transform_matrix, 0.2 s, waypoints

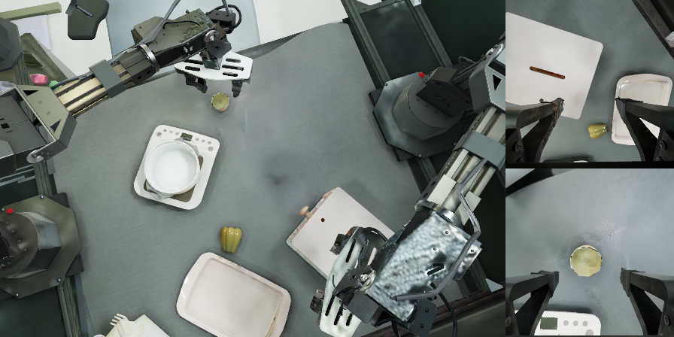R -186 30 82, -1 3 -100, 51 86 2, 62. L 241 98 183, 0 -1 -100, 72 -69 1, 60. Camera 150 -3 756, -21 6 -98, 33 95 -1
right matrix: -0.860 0.511 -0.006 -0.186 0.510 0.859 0.030 0.030 0.021 0.022 -1.000 0.082; gripper: 0.062
left matrix: 0.690 0.724 -0.002 0.241 0.724 -0.690 -0.012 0.098 -0.010 0.007 -1.000 0.183; gripper: 0.060

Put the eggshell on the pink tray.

right matrix: -0.860 0.510 0.001 -0.186 0.510 0.860 0.009 0.026 0.003 0.008 -1.000 0.053
left matrix: 0.690 0.724 -0.002 0.241 0.724 -0.690 -0.011 0.098 -0.010 0.006 -1.000 0.183
